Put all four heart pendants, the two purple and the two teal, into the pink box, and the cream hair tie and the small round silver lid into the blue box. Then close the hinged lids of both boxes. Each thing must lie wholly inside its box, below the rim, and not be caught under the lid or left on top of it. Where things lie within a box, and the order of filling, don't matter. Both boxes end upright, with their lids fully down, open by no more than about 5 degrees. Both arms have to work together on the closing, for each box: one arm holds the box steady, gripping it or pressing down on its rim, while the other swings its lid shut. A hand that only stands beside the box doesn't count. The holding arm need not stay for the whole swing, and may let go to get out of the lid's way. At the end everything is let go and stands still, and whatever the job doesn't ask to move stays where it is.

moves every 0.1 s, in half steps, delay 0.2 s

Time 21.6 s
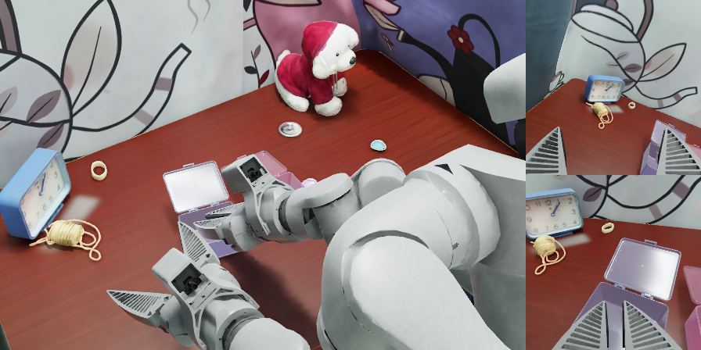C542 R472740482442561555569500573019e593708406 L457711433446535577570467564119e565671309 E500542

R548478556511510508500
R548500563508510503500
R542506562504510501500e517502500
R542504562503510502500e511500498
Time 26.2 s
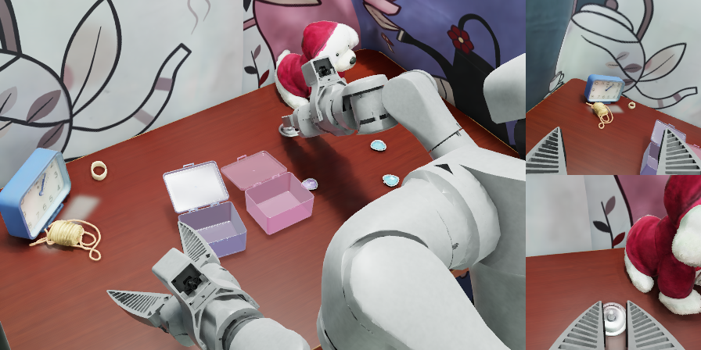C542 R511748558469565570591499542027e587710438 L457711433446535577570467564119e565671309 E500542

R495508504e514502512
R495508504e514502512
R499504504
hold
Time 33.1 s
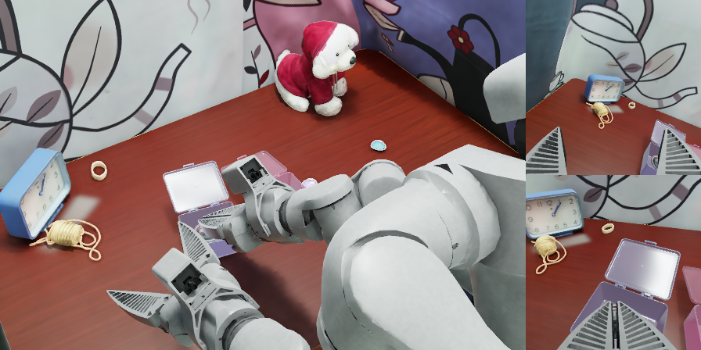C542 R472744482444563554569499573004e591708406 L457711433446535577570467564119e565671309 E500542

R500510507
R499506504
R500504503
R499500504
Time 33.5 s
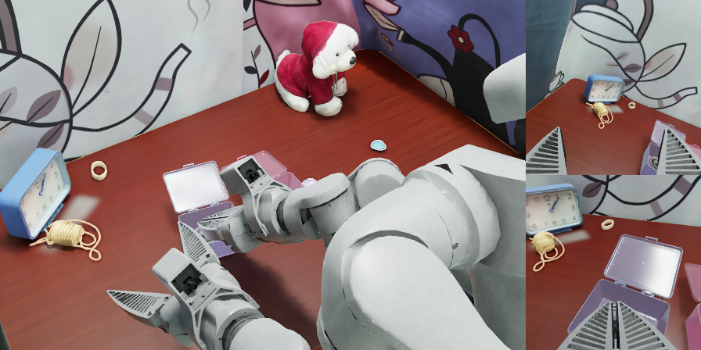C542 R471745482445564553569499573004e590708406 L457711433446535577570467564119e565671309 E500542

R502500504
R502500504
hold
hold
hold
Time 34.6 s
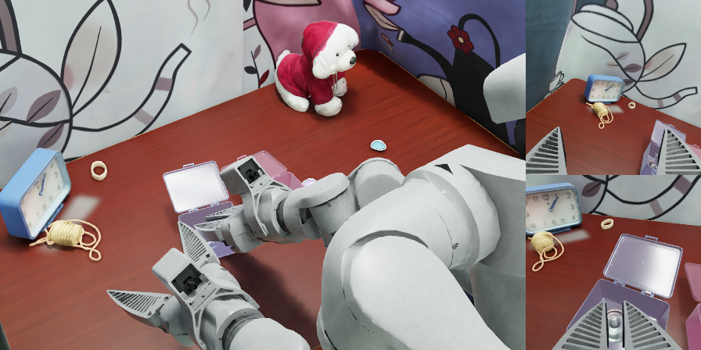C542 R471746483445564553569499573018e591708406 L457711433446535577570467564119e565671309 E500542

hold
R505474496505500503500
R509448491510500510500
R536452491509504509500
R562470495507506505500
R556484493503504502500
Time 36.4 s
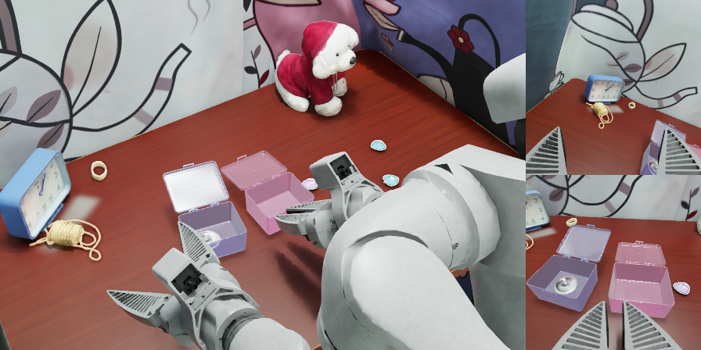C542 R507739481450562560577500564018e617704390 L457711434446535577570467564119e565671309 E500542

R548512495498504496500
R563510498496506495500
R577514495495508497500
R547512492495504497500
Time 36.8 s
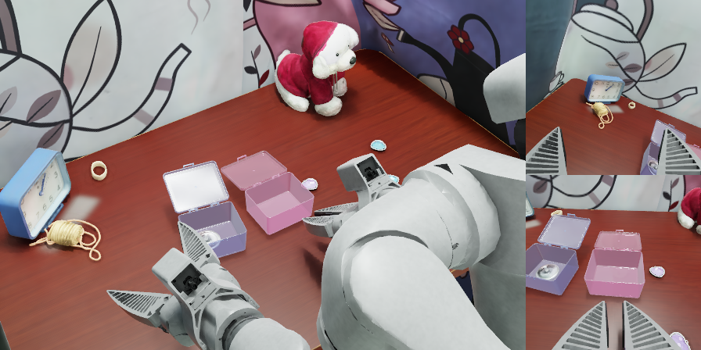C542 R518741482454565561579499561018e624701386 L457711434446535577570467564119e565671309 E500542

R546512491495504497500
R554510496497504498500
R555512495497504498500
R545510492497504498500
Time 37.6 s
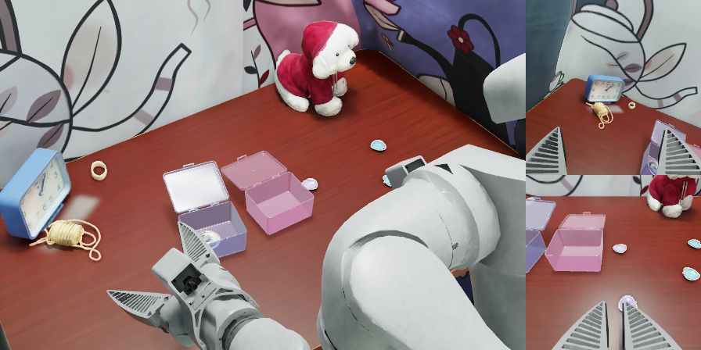C542 R538744481460568561583499555019e637692380 L457711434446535577570467564119e565671309 E500542

R518506495
R515504496498502499500
R512504496
R511504498
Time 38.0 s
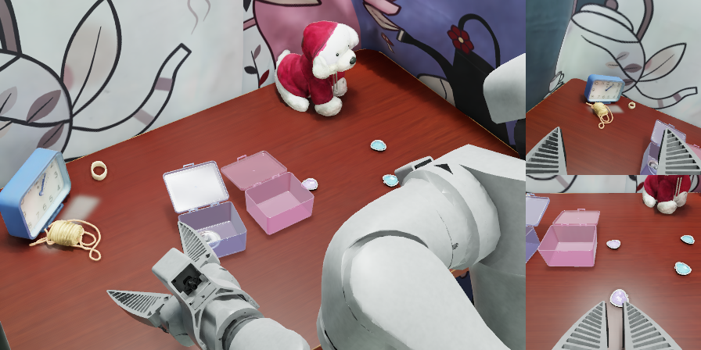C542 R541744481461569561584499555019e639690379 L457711434446535577570467564119e565671309 E500542

R511502498
R512502496
R507502497
R502502497e498504503
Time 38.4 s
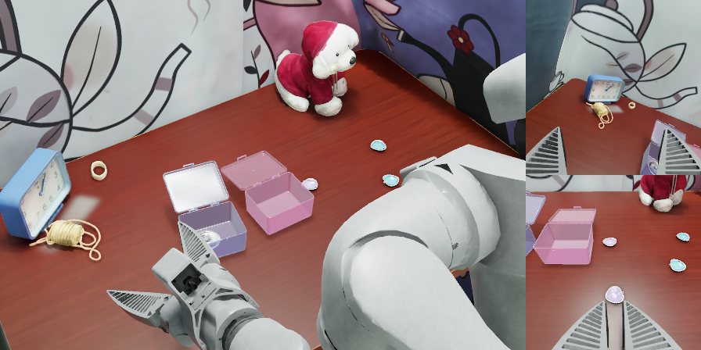C542 R543745481461569561584499554019e640689378 L457711434446535577570467564119e565671309 E500542

hold
hold
hold
hold
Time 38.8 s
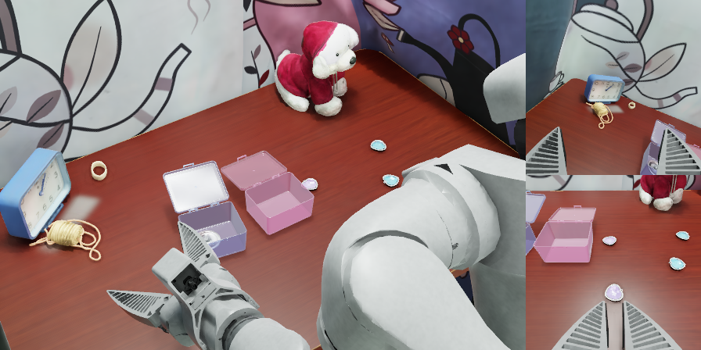C542 R544745481461569561584499554019e640689378 L457711434446535577570467564119e565671309 E500542

R490508517497502498527
R480514532495502497527
R481508531498500499514
R483506525498500499500
R485512521
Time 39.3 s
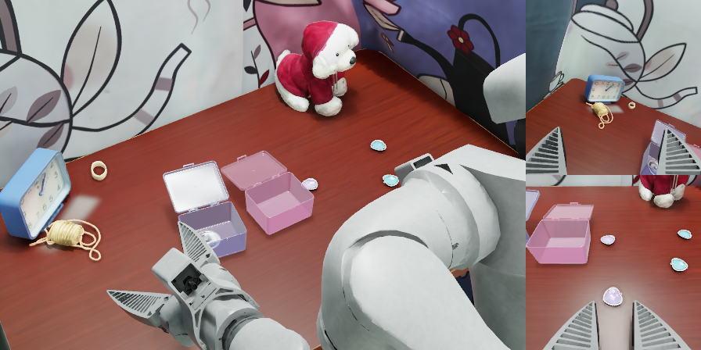C542 R542746484463571560584499554044e634693380 L457711434446535577570467564119e565671309 E500542

R484512523
R489508512
R491508506
R493510507e493514520
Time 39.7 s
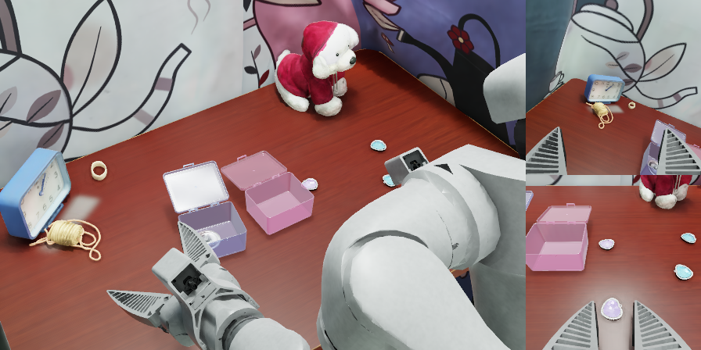C542 R540748488463572559584499554044e628698383 L457711434446535577570467564119e565671309 E500542

R493510507e495514521
R497506508
R498506506
R497508508
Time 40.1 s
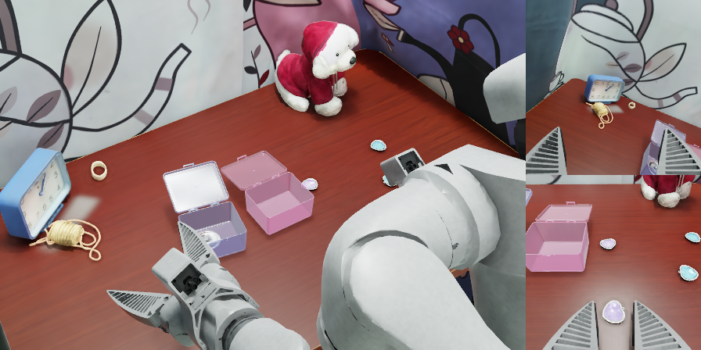C542 R538750489463572559584499554044e627699385 L457711434446535577570467564119e565671309 E500542

R494510505
R494510505
R496506502e498508513
Re499508512
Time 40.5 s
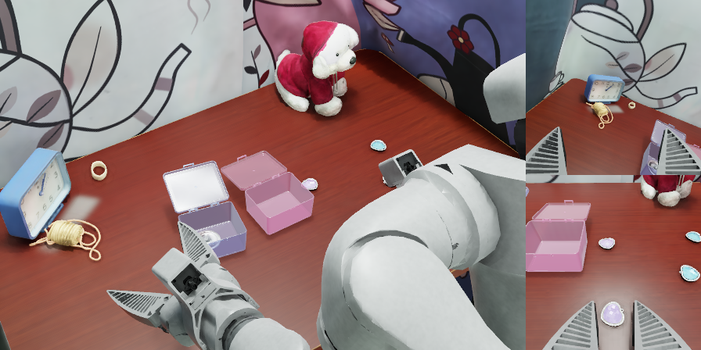C542 R538751490463572559584499554044e627700386 L457711434446535577570467564119e565671309 E500542

hold
hold
hold
hold
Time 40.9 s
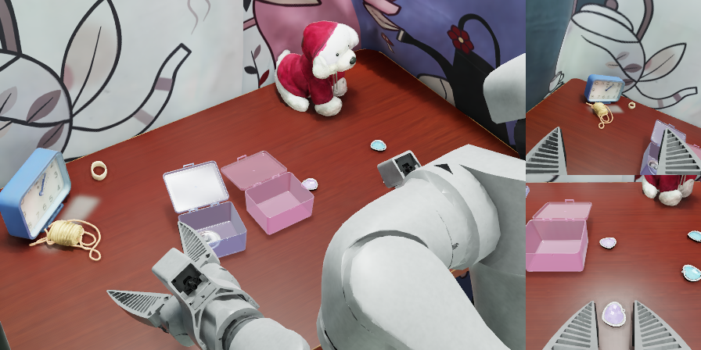C542 R538752490463572559584499554044e627700387 L457711434446535577570467564119e565671309 E500542

R500500503498500499460
R499500502498500499460
R498498499500500500475
R498500499500500500475
R500502497500500500475
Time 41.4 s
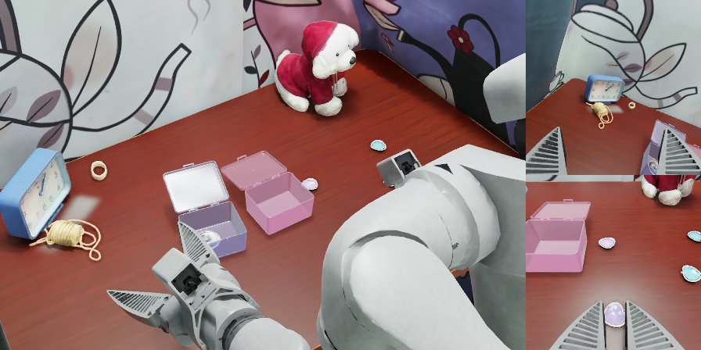C542 R538752491463572559584499554025e627701387 L457711434446535577570467564119e565671309 E500542

R497478498502500501490
R494456501505500503490
R472440512516500509490
R452434520524500515490
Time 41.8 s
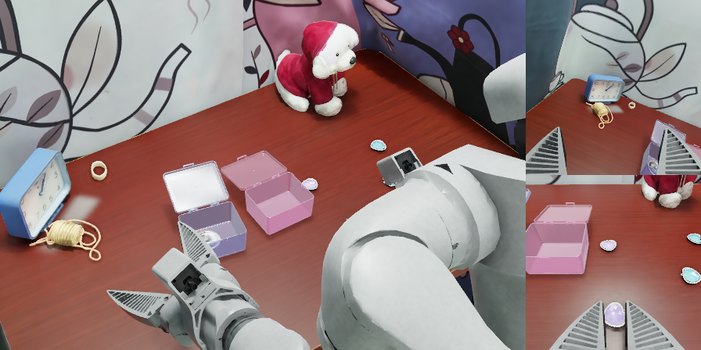C542 R537749491463571559584499554025e627701387 L457711434446535577570467564119e565671309 E500542

R441450522521500512490
R437466524516500509490
R438472525513500506490
R436482528508502503490e436520514
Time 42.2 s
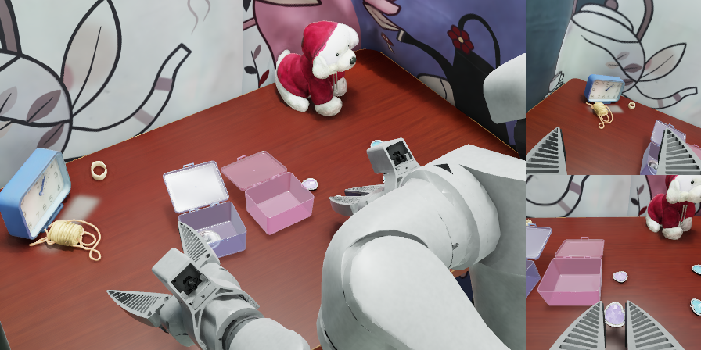C542 R527739493457560567584499554025e629701389 L457711434446535577570467564119e565671309 E500542

R430492529e413518509
R427494524
R429500524496500499490
R458500517e437510519 Le500500500
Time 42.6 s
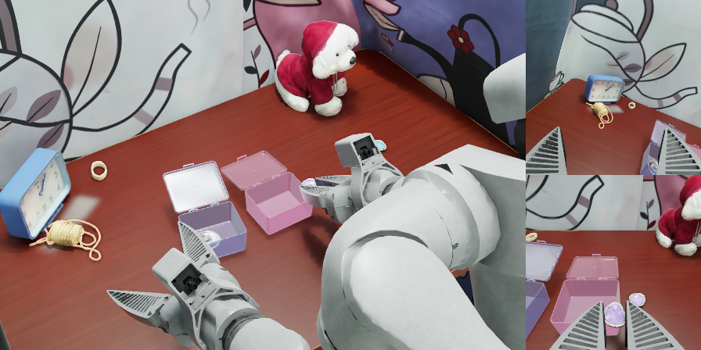C542 R513737498457557570585498553025e616705393 L457711434446535577570467564119e565671309 E500542

R483494510e478506517 Le500500500
R499498504e500508517 Le500500500
R479504512497500498490
R478504514e462504519 Le500500500
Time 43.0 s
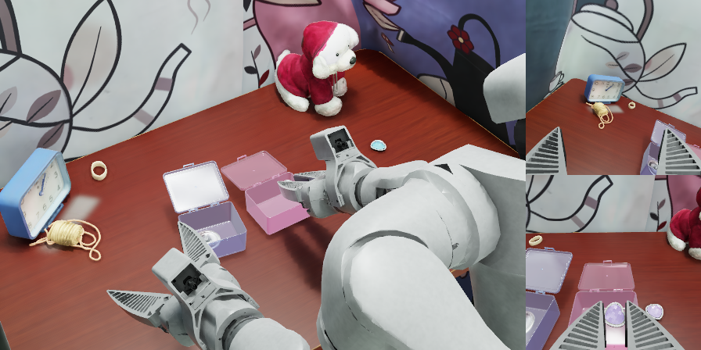C542 R508737499457559569585499553025e607707396 L457711434446535577570467564119e565671309 E500542

R481498509
R495500507e489502509 Le500500500
R490514507495500497490
R493512507e478504517 Le500500500
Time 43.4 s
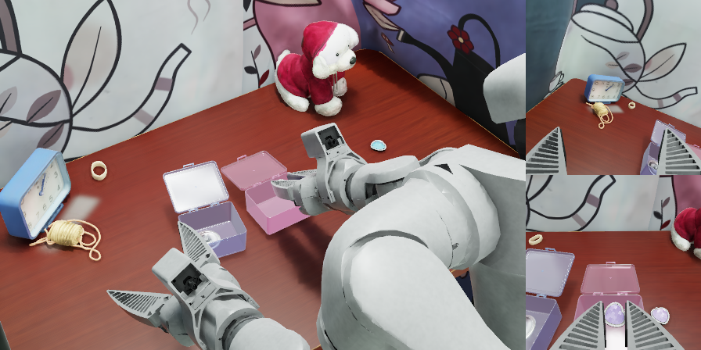C542 R504737501458560568585499553025e603708399 L457711434446535577570467564119e565671309 E500542

R489516509495500497490
R492526511493502495490
R493528510492502497490
R494522508494500498490
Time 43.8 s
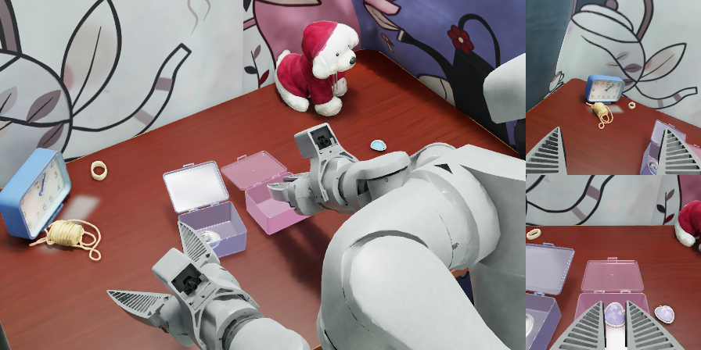C542 R503741502460563566585499553025e600708401 L457711434446535577570467564119e565671309 E500542

R497512505
R496510502
R496512502498500499490
R498508503e495502511 Le500500500
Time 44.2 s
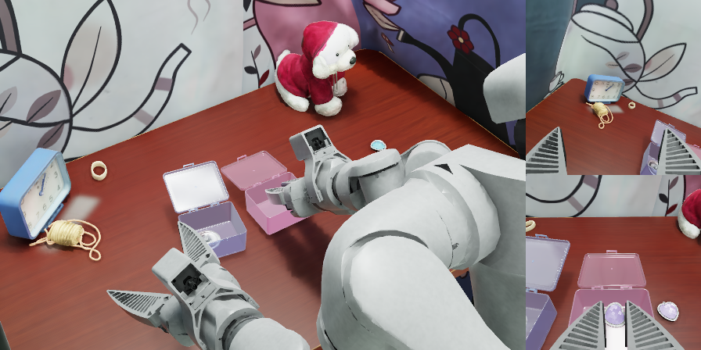C542 R502745503461566564585499553025e597708402 L457711434446535577570467564119e565671309 E500542

R498506506498500499490
R500508507
R500510507497500498490
R498510506
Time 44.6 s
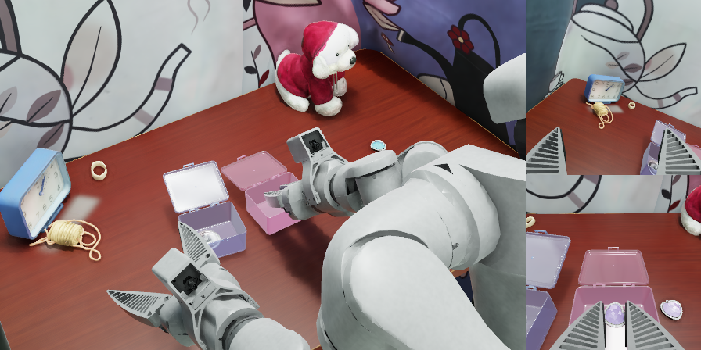C542 R502747503461567563585498553025e597708403 L457711434446535577570467564119e565671309 E500542

R497508505
R496504502
hold
hold
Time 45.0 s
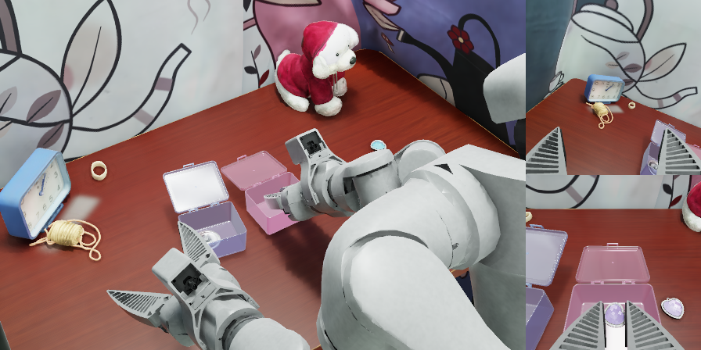C542 R502749503462568562585498553025e596708404 L457711434446535577570467564119e565671309 E500542

hold
R499500502499500502514
R499500502499500502508
R500498500500500500507
R500498500
hold
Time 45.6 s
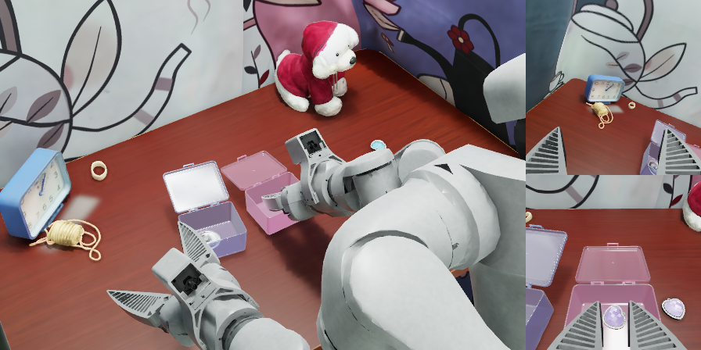C542 R502749504462568562585499553032e596708404 L457711434446535577570467564119e565671309 E500542

hold
R503474495505500503500
R507448490510500507500
R534444490513504506500
R558448494511506505500
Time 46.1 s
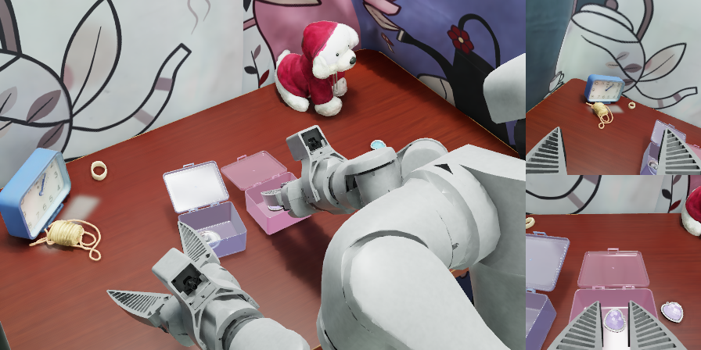C542 R501743503460565564584500554032e598708402 L457711434446535577570467564119e565671309 E500542

R572476499504508501500e540486454
R577500505500510497500e528482454
R578516504497510498500
R580514508497510498500
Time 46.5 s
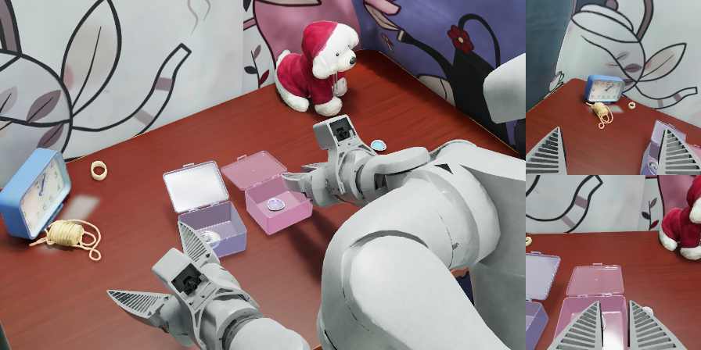C542 R512736504461561569587499550032e605707397 L457711434446535577570467564119e565671309 E500542

R579512509497510498500
R574512506497510498500
R575514504497508498500e526482467
R574514506496508499500e526482467
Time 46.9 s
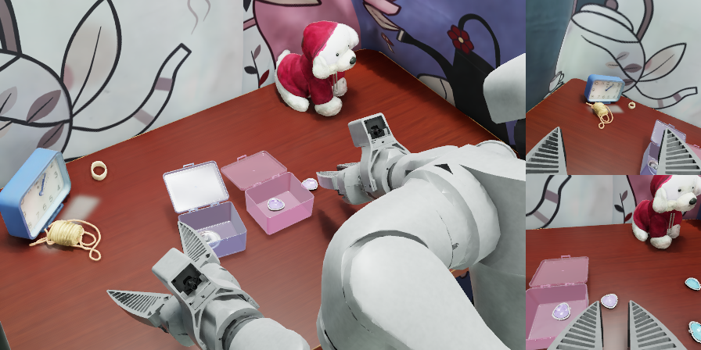C542 R527737506467562571590499543032e611705392 L457711434446535577570467564119e565671309 E500542

R579516507497510498500
R573520505497510498500
R562520502497508498500
R553518501496506499500
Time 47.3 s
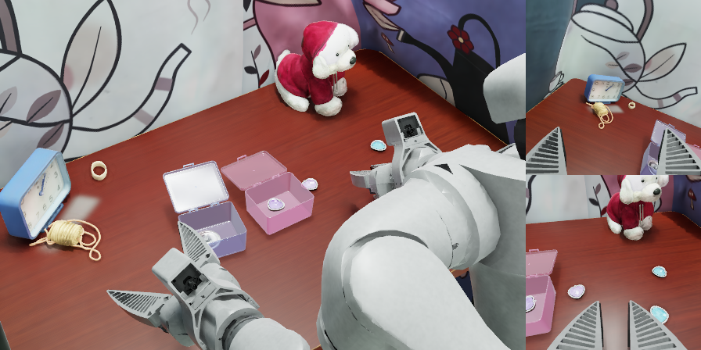C542 R544740509473564572593499536032e616702387 L457711434446535577570467564119e565671309 E500542

R543514501
R527510500498504499500
R520510499
R520510499e520496497
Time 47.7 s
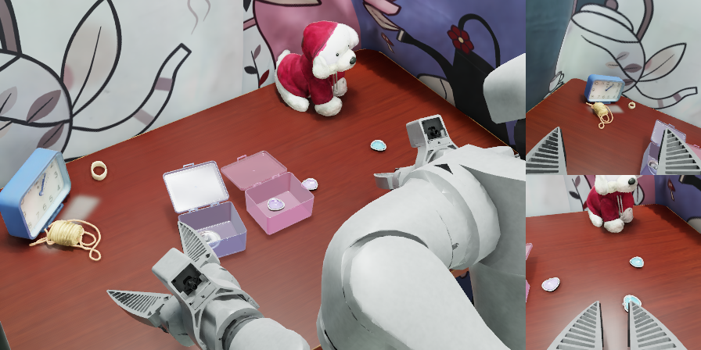C542 R552742510475565572594499533032e619700384 L457711434446535577570467564119e565671309 E500542

R523510502500502500500
R520508499
R514508498498502499500
R511508498
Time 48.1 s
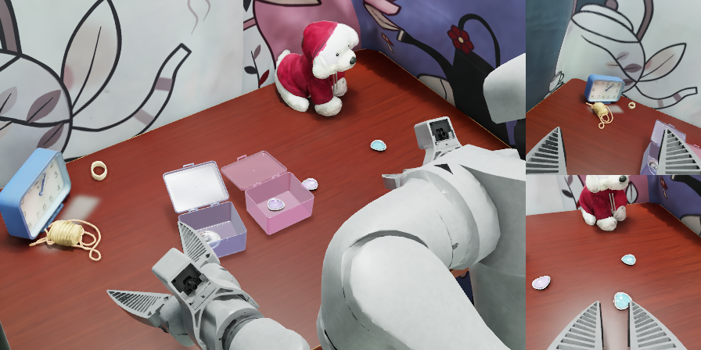C542 R556743510477565572595499532032e622699383 L457711434446535577570467564119e565671309 E500542

R513506499
R513506499
R512506501500502500500
R507504500
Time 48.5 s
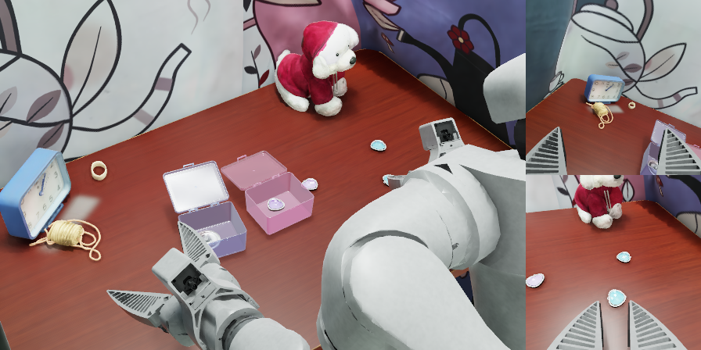C542 R558744510478566572595499531032e623699383 L457711434446535577570467564119e565671309 E500542

R504504498e508502506
R504504498e507504507
R504504501
R503504500
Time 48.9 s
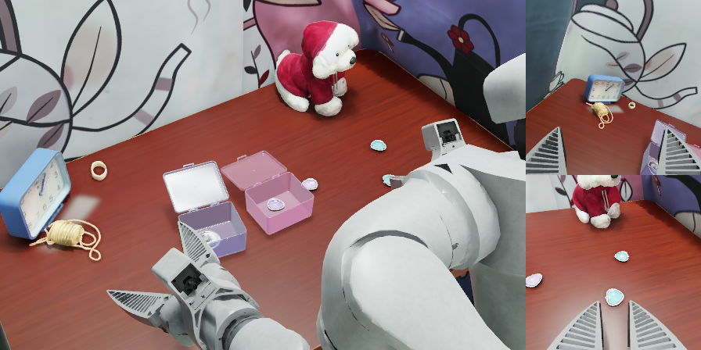C542 R559745510478565572595499530032e624698383 L457711434446535577570467564119e565671309 E500542

hold
hold
hold
hold
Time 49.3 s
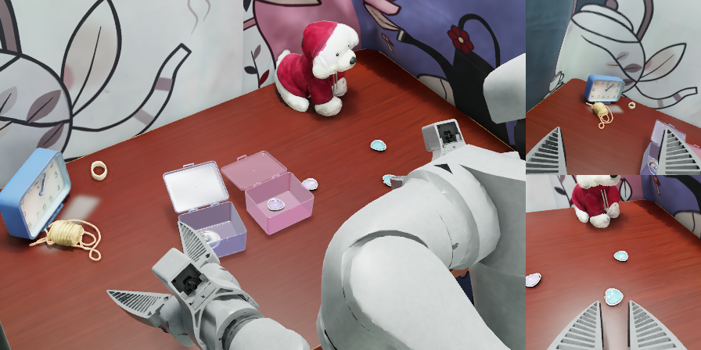C542 R559745510478565572595499530032e624699383 L457711434446535577570467564119e565671309 E500542

hold
R495506518496500499513
R490512535494500498513
R485504531497500500507
R484504526
R488510524497500500500
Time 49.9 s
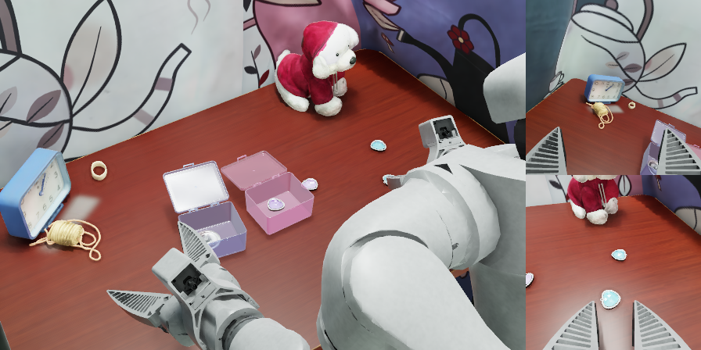C542 R558747515479568571595498530044e619702388 L457711434446535577570467564119e565671309 E500542

R489510522
R488508516e498514528
R491508513e511510522
R497506515
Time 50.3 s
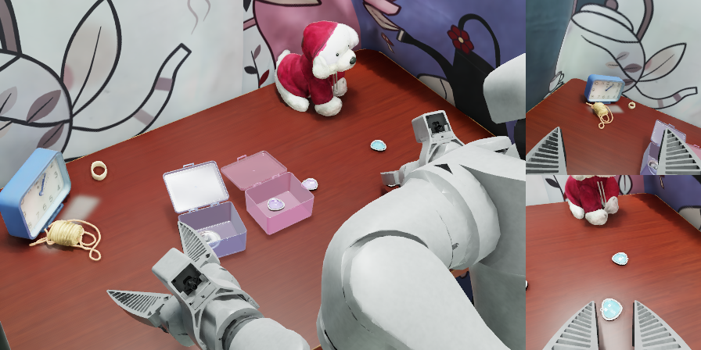C542 R557749518479569570595499530044e615705392 L457711434446535577570467564119e565671309 E500542

R496502509
R497502508
R497504508
R497506508
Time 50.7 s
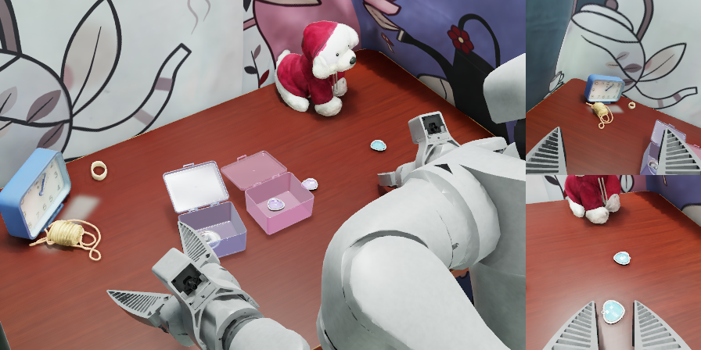C542 R556751519479569570595499530044e616706394 L457711434446535577570467564119e565671309 E500542

R495506507
R497502508
R497498505
R499496504
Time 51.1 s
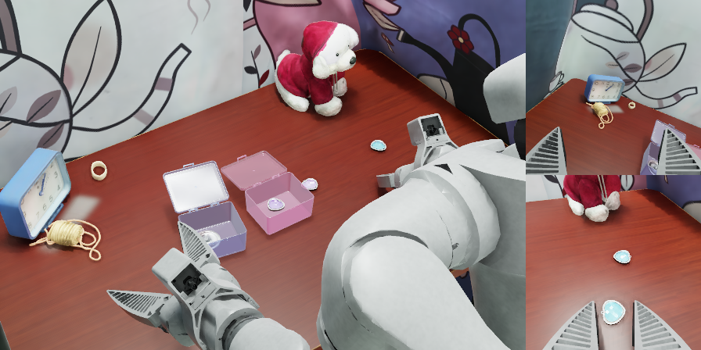C542 R556752520479569570595499530044e617706395 L457711434446535577570467564119e565671309 E500542

R499496504
R498496503
R498496503
hold
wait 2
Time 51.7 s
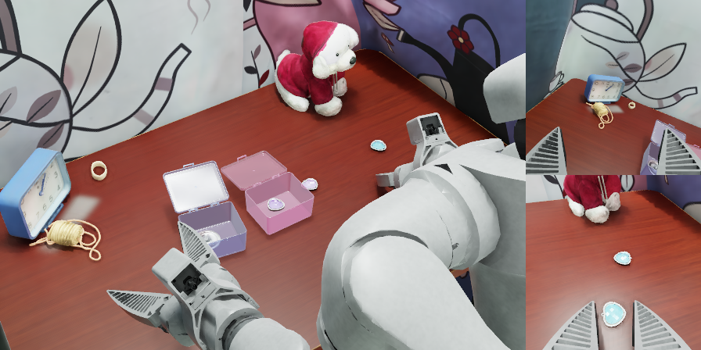C542 R556752521479568570595499530044e617706395 L457711434446535577570467564119e565671309 E500542

hold
R500500500500500500460
R500500500500500500460
R502500501500500500475
R502500501500500500475
R500500500500500500475
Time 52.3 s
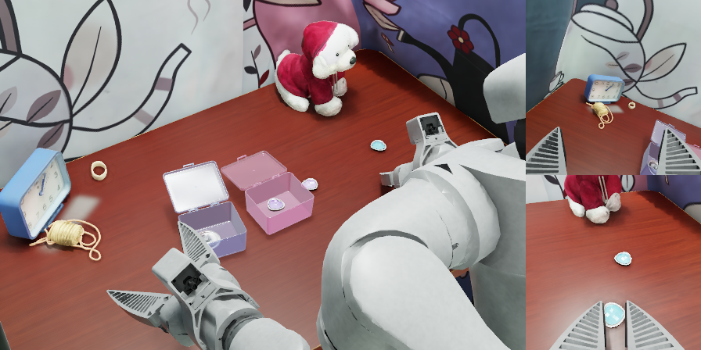C542 R556752521479568570595499530025e617706395 L457711434446535577570467564119e565671309 E500542

R496478499504500501490
R492454497508500503490
R464446485508494503490
R441448476504490501490
R431458476503490502490
R432464479505492503490
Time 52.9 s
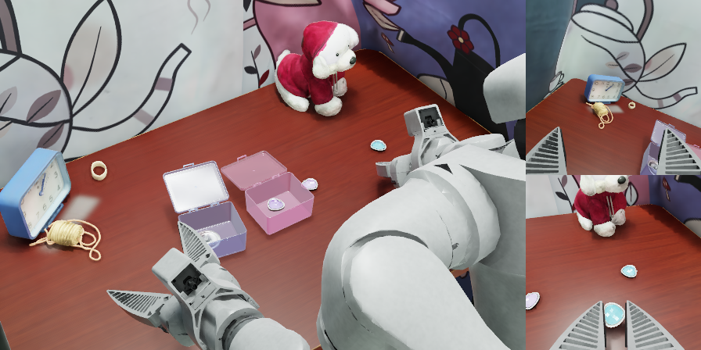C542 R551744519476565572595499532025e616706394 L457711434446535577570467564119e565671309 E500542

R438472481504492501490
R436482479504492501490
R431490476503492502490
R433494477505492503490e487496494
